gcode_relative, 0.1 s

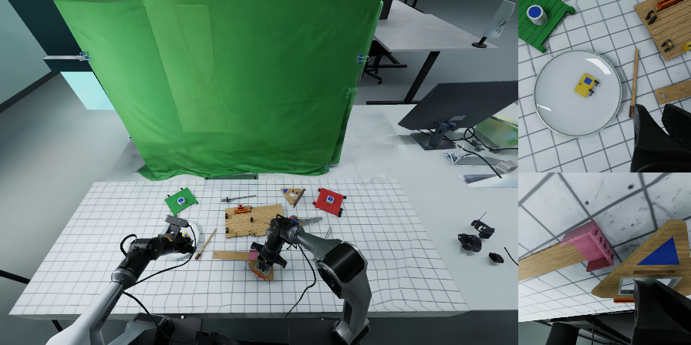R 202 -41 42, -33 28 -90, -49 -87 -9, 9. L 257 242 140, 46 -16 -87, -32 -95 1, 23. Camera -58 -43 899, 65 2 -76, 2 -100 -1

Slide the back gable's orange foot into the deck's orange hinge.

T1 G91 G1 X3.8 Y5.8 Z2.5 A1.3 B-1.4 C0.8 S0.0
T2 G91 G1 X0.0 Y0.0 Z0.0 A0.0 B0.0 C0.0 S23.3
